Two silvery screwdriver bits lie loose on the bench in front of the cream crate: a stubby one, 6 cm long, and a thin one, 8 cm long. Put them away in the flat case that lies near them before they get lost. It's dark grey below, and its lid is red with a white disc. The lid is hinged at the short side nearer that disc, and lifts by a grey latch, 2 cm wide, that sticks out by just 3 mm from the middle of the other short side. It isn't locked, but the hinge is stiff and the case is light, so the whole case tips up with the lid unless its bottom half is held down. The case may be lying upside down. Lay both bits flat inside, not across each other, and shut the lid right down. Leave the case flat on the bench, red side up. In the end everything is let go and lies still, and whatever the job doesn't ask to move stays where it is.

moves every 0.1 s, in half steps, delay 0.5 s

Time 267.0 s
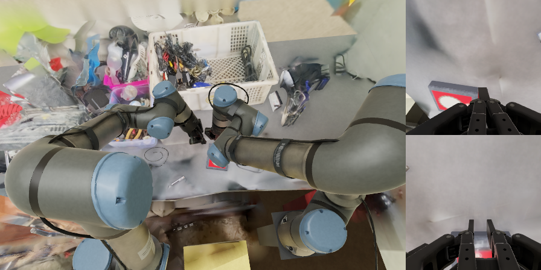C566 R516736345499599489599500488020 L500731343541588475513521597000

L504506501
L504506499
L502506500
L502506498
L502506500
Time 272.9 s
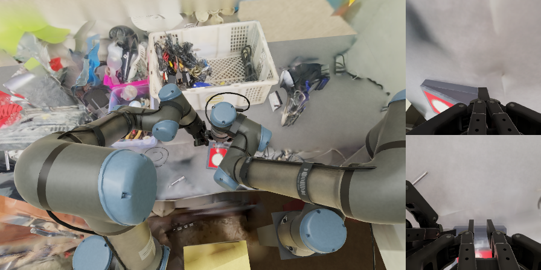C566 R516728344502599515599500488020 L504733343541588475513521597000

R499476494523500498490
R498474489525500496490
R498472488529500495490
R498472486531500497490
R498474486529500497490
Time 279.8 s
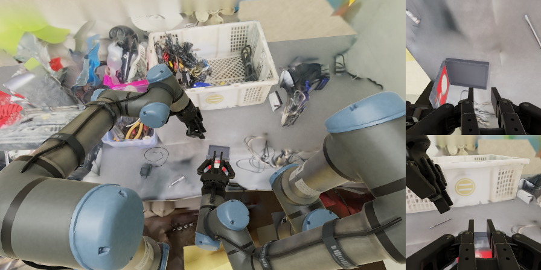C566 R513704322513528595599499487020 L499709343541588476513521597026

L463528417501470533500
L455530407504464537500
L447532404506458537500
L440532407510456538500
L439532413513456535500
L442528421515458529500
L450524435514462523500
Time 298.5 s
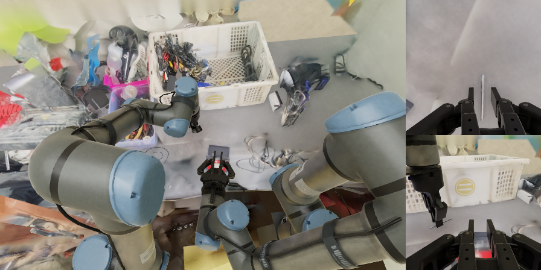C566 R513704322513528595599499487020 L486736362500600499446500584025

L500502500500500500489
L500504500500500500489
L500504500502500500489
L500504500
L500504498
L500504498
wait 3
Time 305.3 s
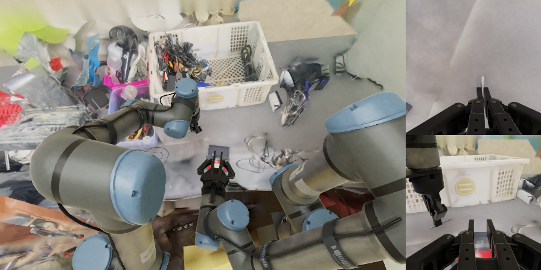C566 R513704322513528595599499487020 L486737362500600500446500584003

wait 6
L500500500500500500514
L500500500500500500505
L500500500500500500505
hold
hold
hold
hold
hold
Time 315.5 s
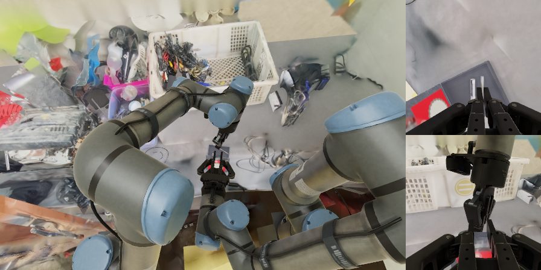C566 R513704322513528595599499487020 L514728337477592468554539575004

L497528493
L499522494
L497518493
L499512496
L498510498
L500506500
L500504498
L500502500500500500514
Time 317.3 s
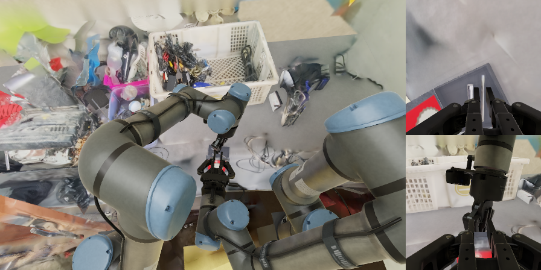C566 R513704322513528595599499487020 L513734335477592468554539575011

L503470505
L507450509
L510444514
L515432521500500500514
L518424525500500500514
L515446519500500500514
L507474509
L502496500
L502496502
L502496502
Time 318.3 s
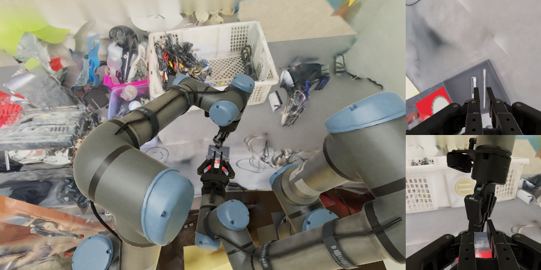C566 R513704322513528595599499487020 L515722338477592467553540574023

hold
hold
hold
L476472510
L416408529
L339328544
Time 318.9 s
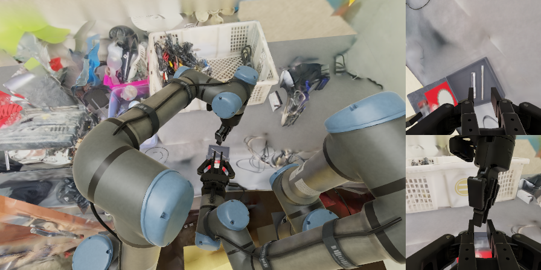C566 R513704322513528595599499487020 L516719340477592468554540575026

L289282536
L355352517
L375376495
L415416490
L426428492
L480480499
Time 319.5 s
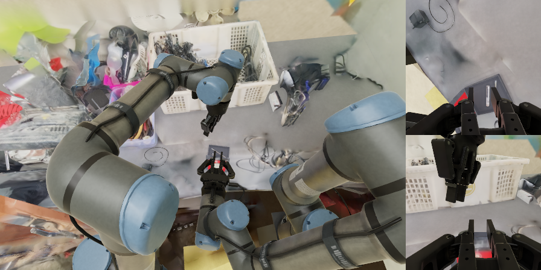C566 R513704322513528595599499487020 L493695345477592467554540574026

hold
hold
hold
R503502509491500503490
R503506519483500503490
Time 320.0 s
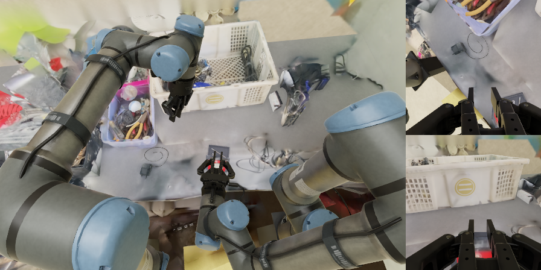C566 R513704322513528595599499487020 L475676344477592468554540575026

R506508527473500504490
R505510529471500503490
R506510525475502504490
R504512525475502504490
R504514525473500504490
R506516527471500503490
R506518525471500503490
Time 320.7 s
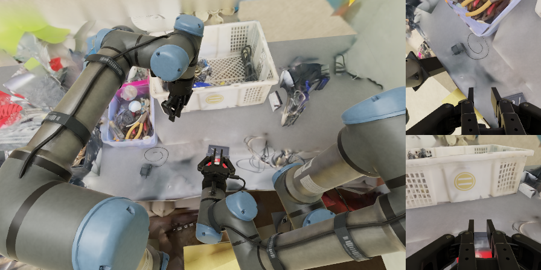C566 R513706326512541590599499487020 L475676344477592468554540575026

R504520525471500503490
R504518525471500503490
R504520523471500503490
R504522523471500503490
R503522521471500505490
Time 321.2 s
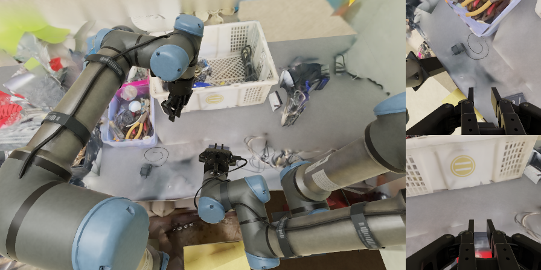C566 R514709332511559580599499487020 L475676344477592468554540575026

R501522520471500505490
R501524518471500505490
R501526518471500503490
R501526516471500503490
R499526516471500503490
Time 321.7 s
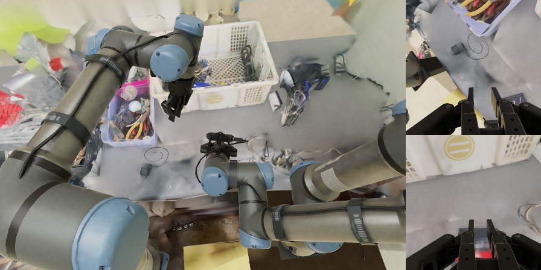C566 R515713337509576564599499487020 L475676344477592468554540575026

R500526514471500503490
R500528514471500503490
R500528512471500505490
R500528512471500505490
R500528510471500505490
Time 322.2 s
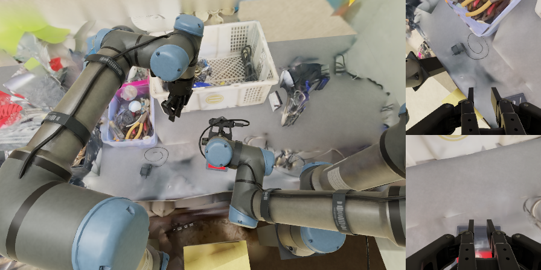C566 R516719341507589545599499487020 L475676344477592468554540575026

R501530508471500503490
R501530506473500504490
R501532504471500503490
R499532504471500505490
R500526502475500504490
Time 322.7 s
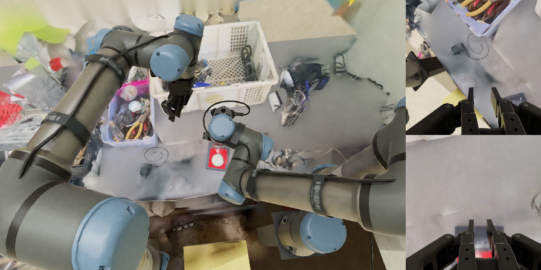C566 R516725344503597524599500487020 L475676344477592468554540575026

R500522502479500503490
R500520500479500503490
R500520502481500503490
R498516500486500502490
R498510500494500501490
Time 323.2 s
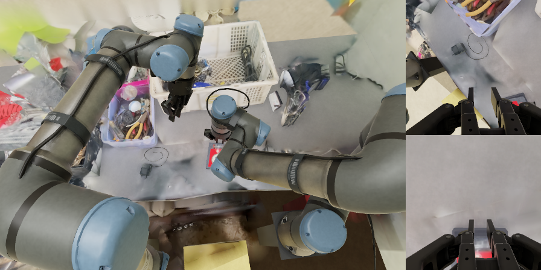C566 R516732345500600502599500487020 L475676344477592468554540575026

R498506500
R500504500
R502504500
R502504498498498500517
R502504498498498500517
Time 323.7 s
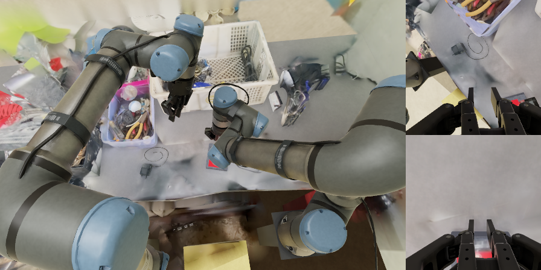C566 R516736345499599490599500487020 L475676344477592468554540575026

R502504498498500498517
R500502500500500500510
hold
hold
hold
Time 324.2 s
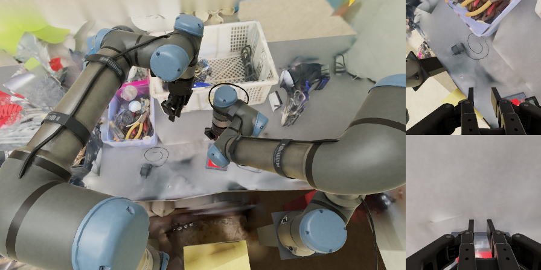C566 R516736345499599489599500488026 L475676344477592468554540575026

hold
hold
hold
hold
R502494502
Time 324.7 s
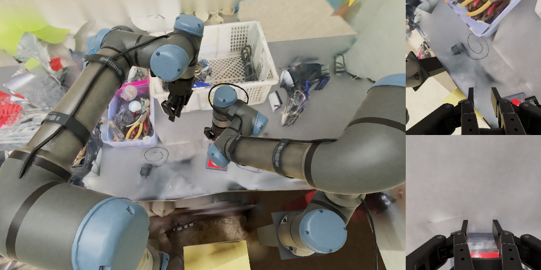C566 R516737345499599489599500488036 L475676344477592468554540575026

R501488506
R500468510
R498450514
R498418510502500500540
R497396506502500500540
R497378504502500500540
R495378503500500502539
R498422502500500502526
R498464502500500502513
hold
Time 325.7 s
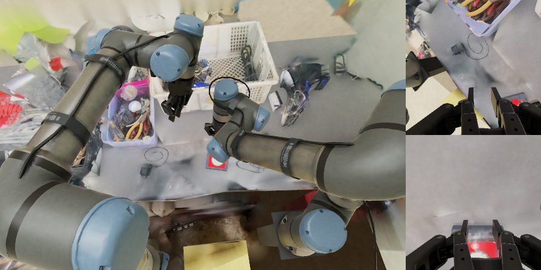C566 R517724346499599489599499488049 L475676344477592468554540575026

hold
hold
hold
hold
hold
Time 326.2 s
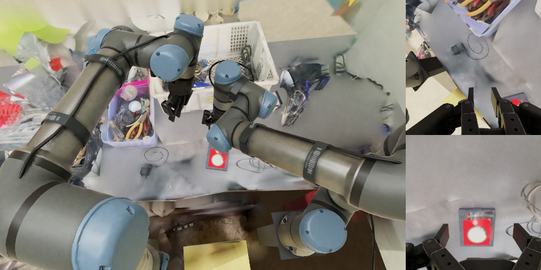C566 R517709346499599489599500488088 L475676344477592468554540575026

hold
hold
hold
hold
hold
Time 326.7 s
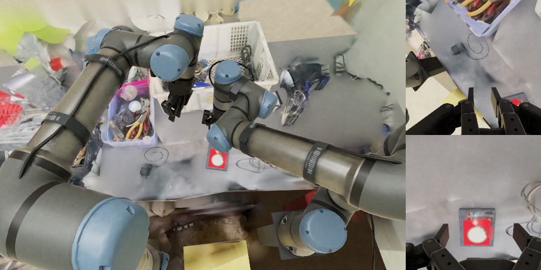C566 R516709347499599489599500488088 L475676344477592468554540575026

hold
hold
hold
hold
hold
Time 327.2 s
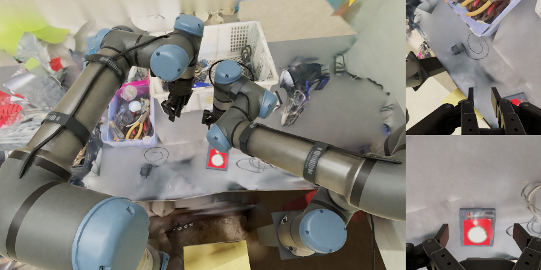C566 R516709347499599489599500488088 L475676344477592468554540575026

hold
hold
hold
hold
hold
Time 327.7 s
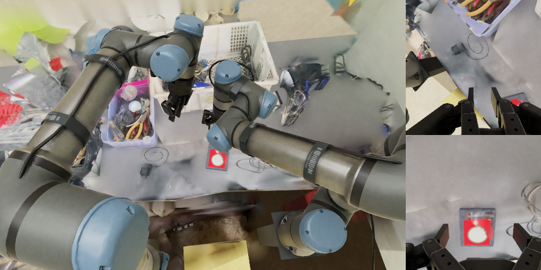C566 R516709347499599489599500488088 L475676344477592468554540575026

done
